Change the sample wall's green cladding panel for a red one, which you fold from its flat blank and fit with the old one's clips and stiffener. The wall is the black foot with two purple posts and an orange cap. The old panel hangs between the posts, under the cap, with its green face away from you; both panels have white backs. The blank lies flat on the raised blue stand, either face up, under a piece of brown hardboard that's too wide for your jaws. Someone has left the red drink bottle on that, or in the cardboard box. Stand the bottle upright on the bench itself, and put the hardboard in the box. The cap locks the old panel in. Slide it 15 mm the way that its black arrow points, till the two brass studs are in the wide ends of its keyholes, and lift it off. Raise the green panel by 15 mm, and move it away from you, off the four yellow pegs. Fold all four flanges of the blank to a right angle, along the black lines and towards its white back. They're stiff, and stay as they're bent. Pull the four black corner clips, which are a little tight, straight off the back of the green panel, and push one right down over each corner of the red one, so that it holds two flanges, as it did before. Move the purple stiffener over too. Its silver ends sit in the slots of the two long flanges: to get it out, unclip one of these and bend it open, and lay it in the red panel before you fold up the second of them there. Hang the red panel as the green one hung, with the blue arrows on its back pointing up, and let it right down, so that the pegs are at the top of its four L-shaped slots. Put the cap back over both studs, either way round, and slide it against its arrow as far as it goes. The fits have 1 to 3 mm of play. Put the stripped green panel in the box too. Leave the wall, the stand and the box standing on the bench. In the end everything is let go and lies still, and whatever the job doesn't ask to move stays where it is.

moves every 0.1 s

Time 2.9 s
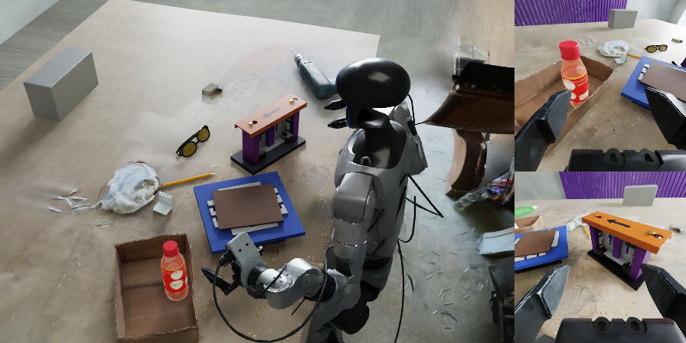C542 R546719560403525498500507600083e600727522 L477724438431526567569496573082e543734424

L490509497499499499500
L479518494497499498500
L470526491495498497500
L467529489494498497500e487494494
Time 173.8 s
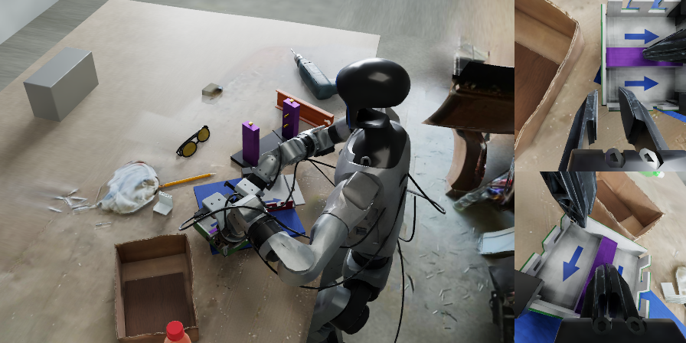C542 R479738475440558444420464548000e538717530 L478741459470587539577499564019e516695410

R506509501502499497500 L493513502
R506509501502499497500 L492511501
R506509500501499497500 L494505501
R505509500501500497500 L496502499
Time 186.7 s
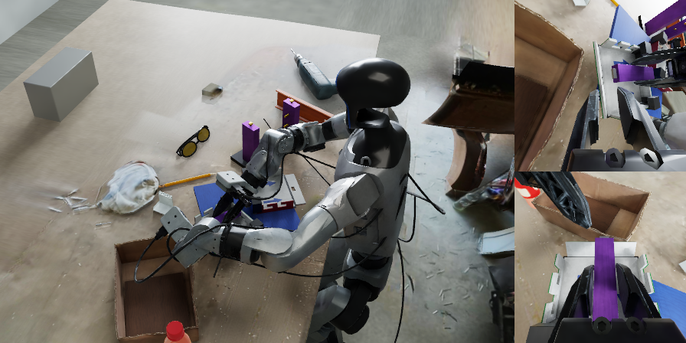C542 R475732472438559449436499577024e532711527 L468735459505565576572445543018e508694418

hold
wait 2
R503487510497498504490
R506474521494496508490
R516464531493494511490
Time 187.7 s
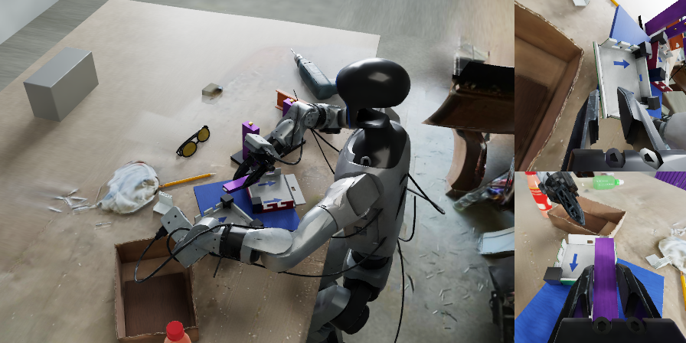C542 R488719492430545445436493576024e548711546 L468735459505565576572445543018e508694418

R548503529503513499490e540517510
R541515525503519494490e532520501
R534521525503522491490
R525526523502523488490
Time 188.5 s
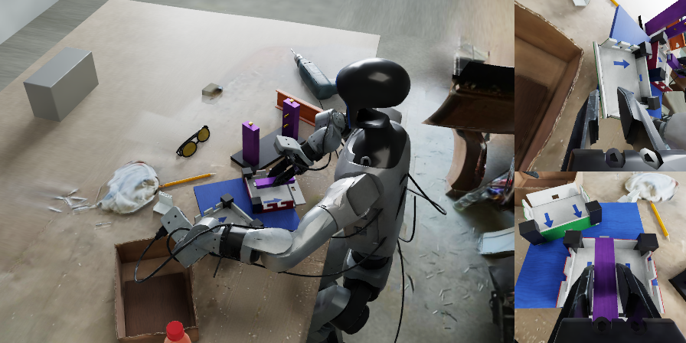C542 R506732507423561480475500597024e565720546 L468735459505565576572445543018e508694418

R502526506501505496490
R502517503
R502511501
R502507500
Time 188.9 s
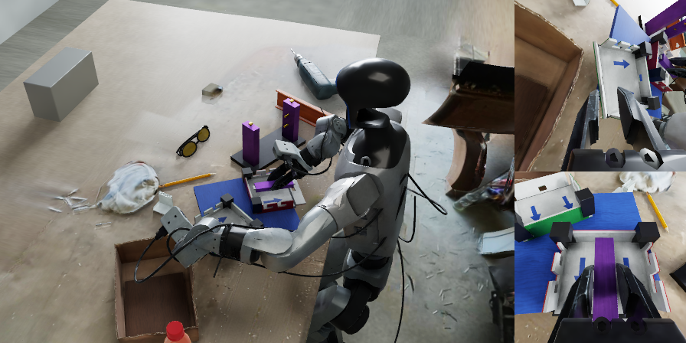C542 R506736508423561483478500598024e567722545 L468735459505565576572445543018e508694418

R503507499
R504506499
R504506499
R504506499
R504506499
R504506499
R504506499
R503505500
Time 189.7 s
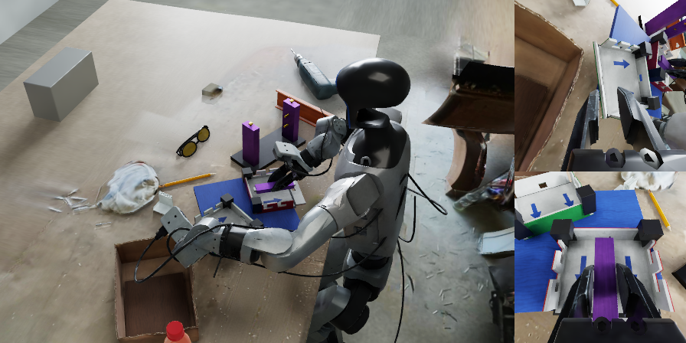C542 R506737508424562483478500598024e568723545 L468735459505565576572445543018e508694418

R502503500
R501502501
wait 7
R499503501
R498506503500500501490
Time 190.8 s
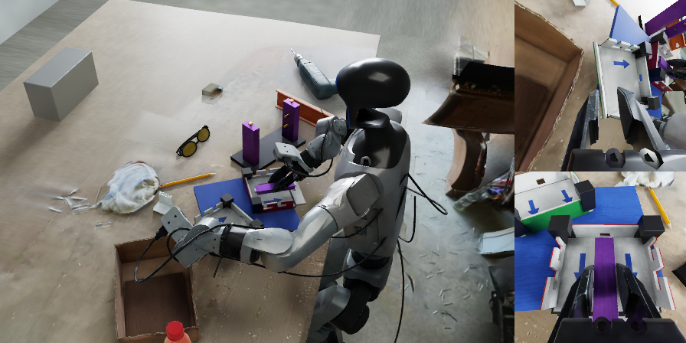C542 R506738508424563483478500598024e568723545 L468735459505565576572445543018e508694418

R496506502
R493505500
R494502498
R496500498
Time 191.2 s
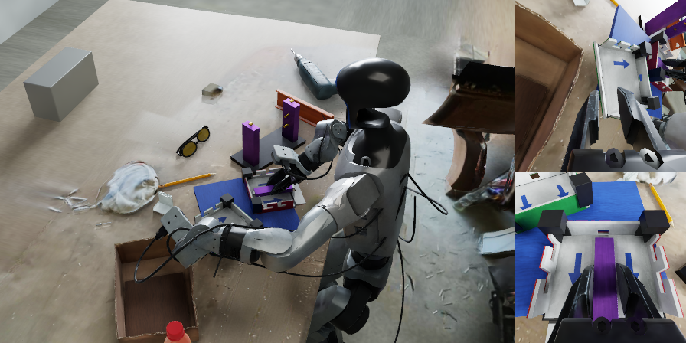C542 R505741508424563484478499598024e569724544 L468735459505565576572445543018e508694418

R498498499
R498498499
R498498499
R499498499
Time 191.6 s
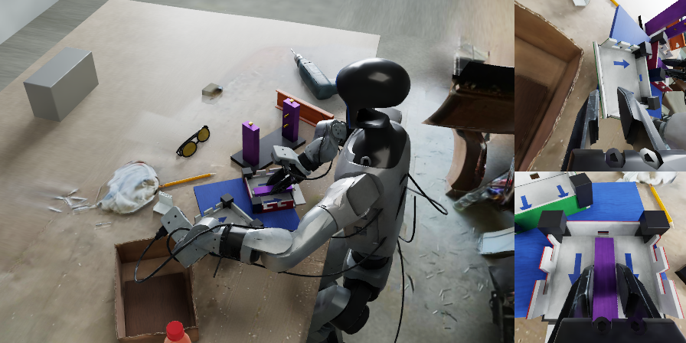C542 R505740508424563484478499598024e569724544 L468735459505565576572445543018e508694418

R499498499
R499498499
R499498499
R499498499
R499498499
R499498499
R499498499
R499498499
R499498499
R499498499
R499498499
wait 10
R499501499
R497502499
R495502500
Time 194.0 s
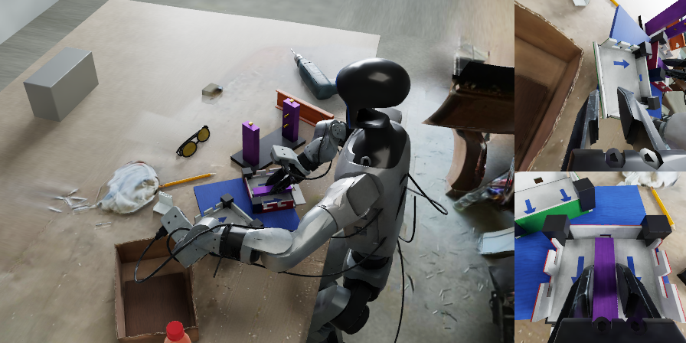C542 R504740507424562482478500597024e568724543 L468735459505565576572445543018e508694418

R495503501
R495502501
R495503501
R496502501
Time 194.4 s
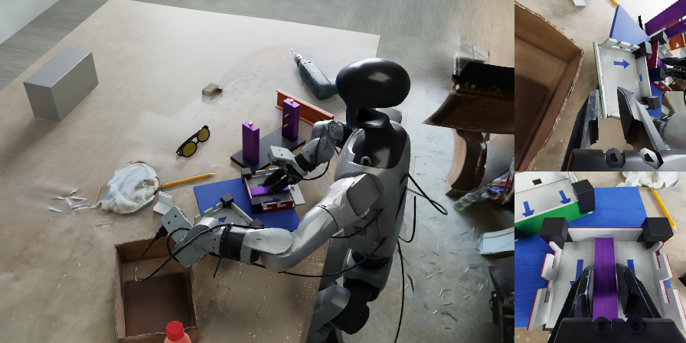C542 R503740507424562482478500597024e567724543 L468735459505565576572445543018e508694418

R498502502
R499502502
R500502502
R500502502
R500502502
R500502502
R500502502
R500502502
R500502502
R500502502
R500501502
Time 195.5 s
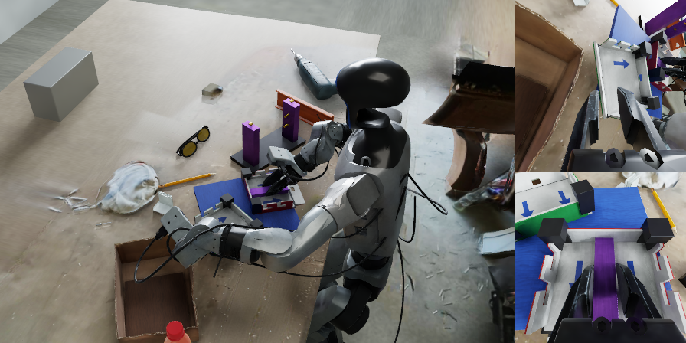C542 R502740507423562483478500597024e567724543 L468735459505565576572445543018e508694418

hold
hold
R500501501
R500501501500499499490
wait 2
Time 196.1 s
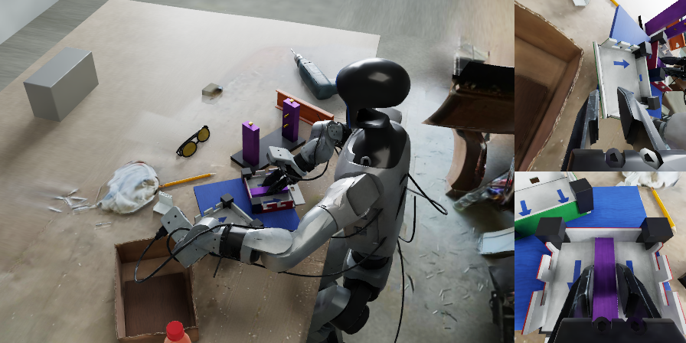C542 R502741508424562483478500597024e567724543 L468735459505565576572445543018e508694418

hold
hold
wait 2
R500500500500500500515
R500500500500500500515
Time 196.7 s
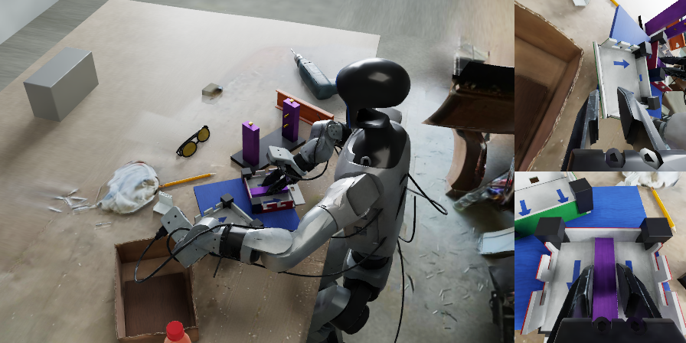C542 R502741508424563483478500597030e566724543 L468735459505565576572445543018e508694418

R500500500501500500513
hold
hold
hold
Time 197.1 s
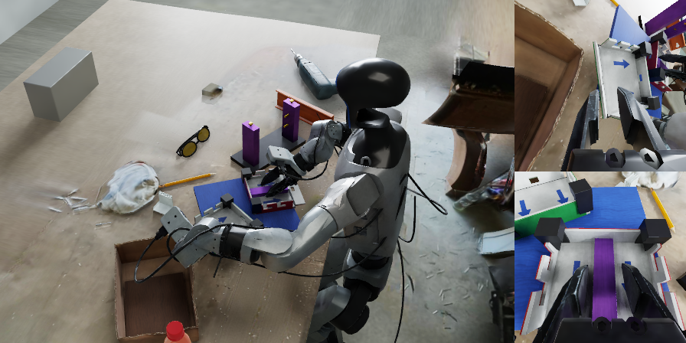C542 R502740508424562483477499597037e566723543 L468735459505565576572445543018e508694418

hold
R500488499
R499476499500500501500
R491470498505498508500
R485473496511496514500
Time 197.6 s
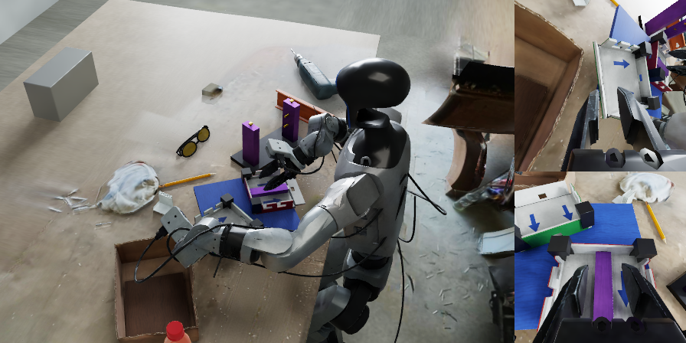C542 R500733507421559483476494597037e561722544 L468735459505565576572445543018e508694418

R482479498516495519500
R482484501519495521500
R487487503519494522500
R491488504519494522500
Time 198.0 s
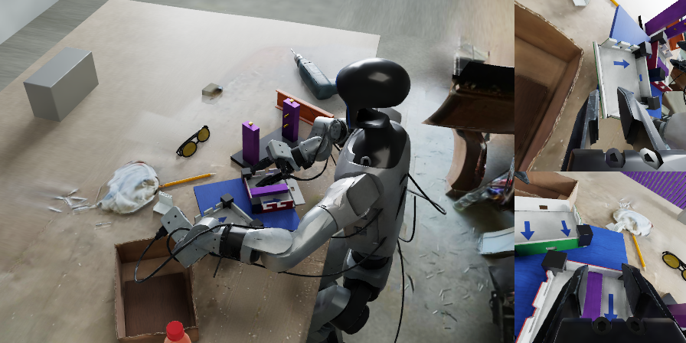C542 R495728506410543488472468591037e560720545 L468735459505565576572445543018e508694418

R496488505519493523495
R501488504519491523495
R508488506520489525495
R514489506521488526500
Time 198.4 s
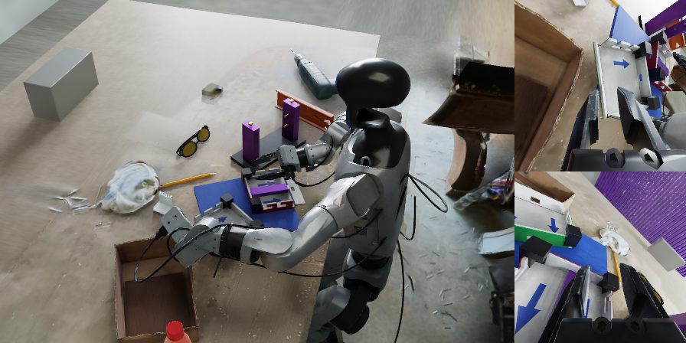C542 R497726510403522487476440576032e567713552 L468735459505565576572445543018e508694418

R523491507522486526500
R530494509522485526500
R541500514524483526500
R549504515524481526500
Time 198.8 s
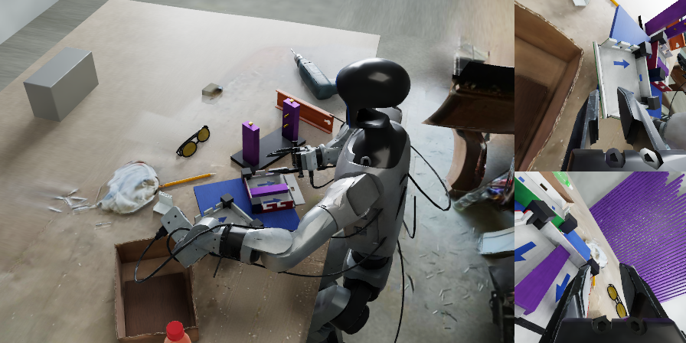C542 R507726517403499476488415552032e578703557 L468735459505565576572445543018e508694418

R555513515524480522500
R558521515524480518500
R549528513523483512500
R540531510522486507500e510504497
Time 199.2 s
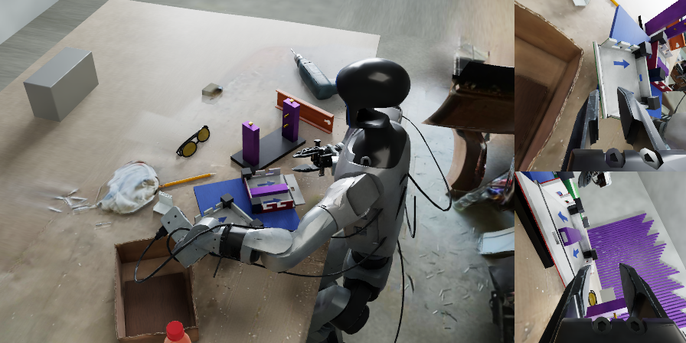C542 R524733523411489455500403525032e583698557 L468735459505565576572445543018e508694418

R525531505519490503500e507508496
R515529503518493500500
R504524501516495499500
R501523500515497498500
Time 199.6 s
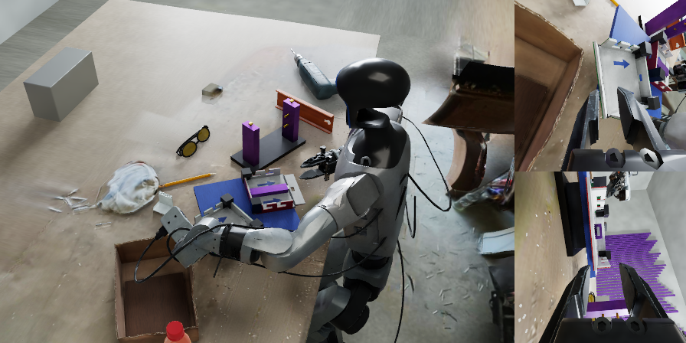C542 R528742524415496447501400506032e584701556 L468735459505565576572445543018e508694418

R501515499509498498500
R503509500505499498500
R504505500502499498500
R504504500
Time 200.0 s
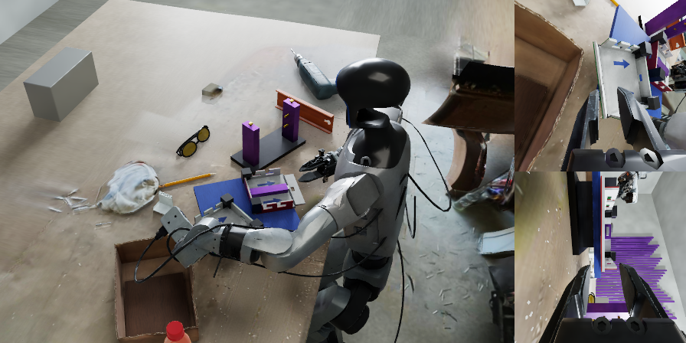C542 R528744524416499446500400501032e584702556 L468735459505565576572445543018e508694418

R504504500
R504504500
R504504500
R504504500
R504503500
R503503500
R502502500
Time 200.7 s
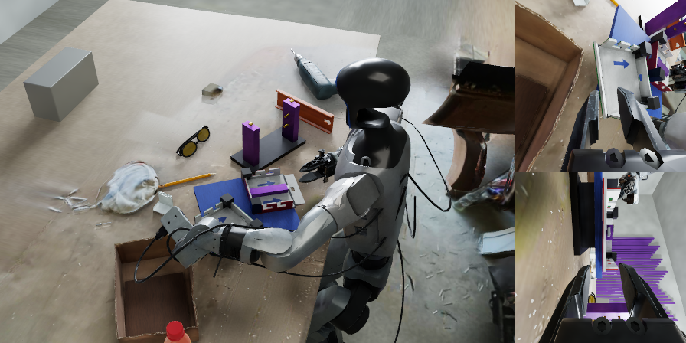C542 R528744524416500446500400500032e584702556 L468735459505565576572445543018e508694418

R502502500
R502502500
R502501500
R502501500
R502502500
R502501500
R502501500
R502501500
R502501500
R502501500
R502501500
R502501500
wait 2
R494499496
R487497493
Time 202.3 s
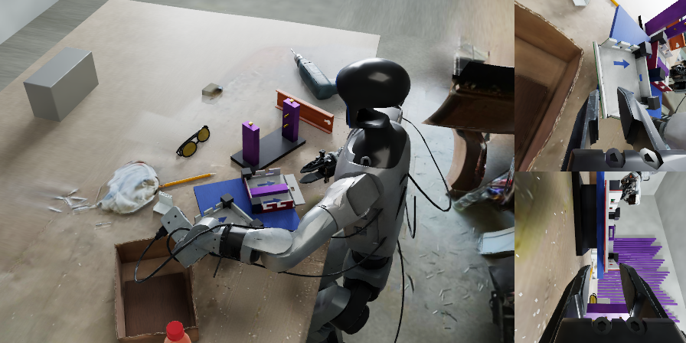C542 R528745523417502445498400499032e584702556 L468735459505565576572445543018e508694418

R482497490500500500486
R480496490500501501486
R482498492500501501492
R483497493
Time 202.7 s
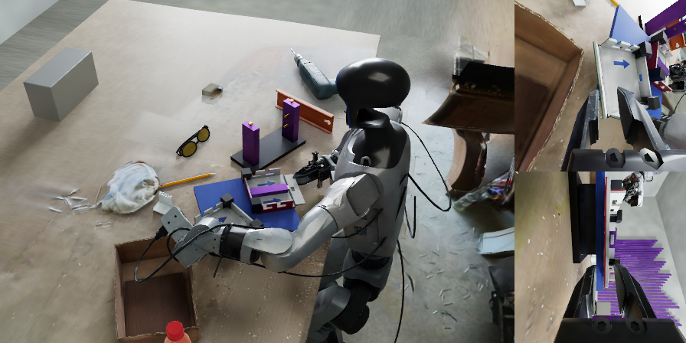C542 R523745519417503444498400499019e582703556 L468735459505565576572445543018e508694418

R488498496
R493497499
R495497501
R496497501
